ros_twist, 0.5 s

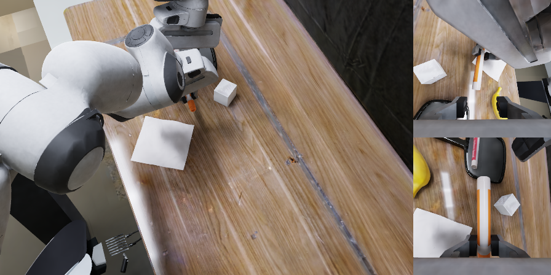R 545 119 117, 35 -4 -93, 92 -14 36, 17. L 564 218 162, -33 -26 -91, -94 2 34, 41. Camera 318 -509 1042, 21 46 -86, 92 -40 0

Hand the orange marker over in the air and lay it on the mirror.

right_twist: {linear: {x: -0.006, y: 0.012, z: 0.001}, angular: {x: 0.00, y: -0.02, z: 0.13}}
right_gripper: {position: 0.000}
left_twist: {linear: {x: -0.005, y: -0.015, z: 0.008}, angular: {x: 0.00, y: 0.03, z: 0.02}}
left_gripper: {position: 0.046}
